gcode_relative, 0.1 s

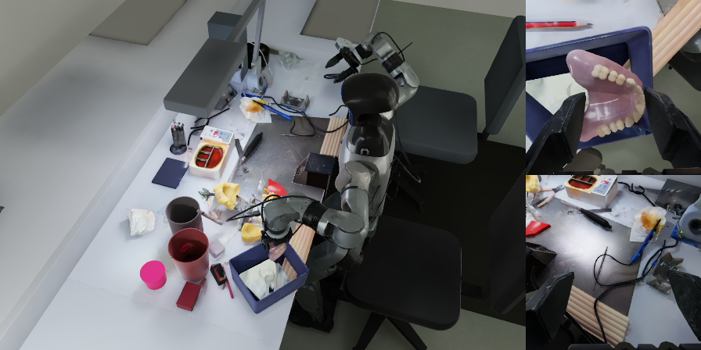R 165 -350 233, 69 41 -60, 49 -87 -4, 82. L 169 295 109, 1 -10 -99, -78 -62 5, 49. Camera 12 896 1125, 20 -62 -76, -95 -31 0

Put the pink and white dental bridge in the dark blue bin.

T2 G91 G1 X-0.9 Y3.1 Z-7.0 A0.5 B-0.1 C0.2 S6.6
